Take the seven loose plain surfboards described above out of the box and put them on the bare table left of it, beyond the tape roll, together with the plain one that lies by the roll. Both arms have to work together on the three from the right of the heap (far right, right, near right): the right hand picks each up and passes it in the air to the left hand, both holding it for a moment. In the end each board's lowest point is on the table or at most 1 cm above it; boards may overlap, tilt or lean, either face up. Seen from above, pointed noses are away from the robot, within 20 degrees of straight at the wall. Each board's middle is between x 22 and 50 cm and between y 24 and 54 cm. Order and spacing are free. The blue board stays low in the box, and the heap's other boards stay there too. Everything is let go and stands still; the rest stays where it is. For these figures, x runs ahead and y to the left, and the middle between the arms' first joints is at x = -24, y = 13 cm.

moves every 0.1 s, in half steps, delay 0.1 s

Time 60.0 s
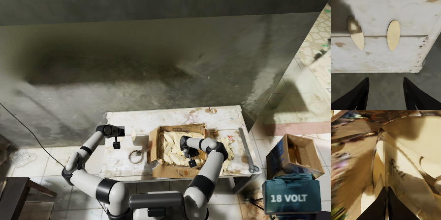C555 R550823386566575508426567494002e554714342 L415797414497590544400500494044e395716320

R477446529
R477430511
R476410509
R481402511
R488412507
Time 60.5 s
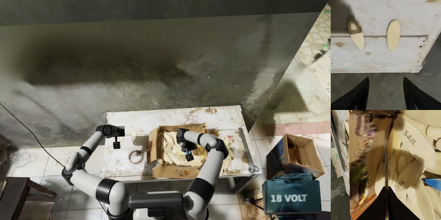C555 R545806390566574509426567494002e553706342 L415797414497590544400500494044e395716320

R488428505
R492462502
R496488500e490486498
R498500496e490494502
R496500500
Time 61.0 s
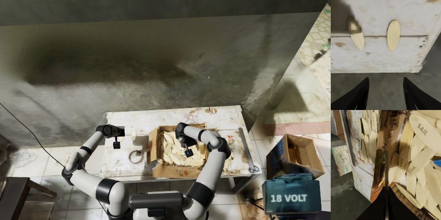C555 R544795391567574509427568495002e553698339 L415797414497590544400500494044e395716320

R492498504
R494500502
R496502500
hold
hold
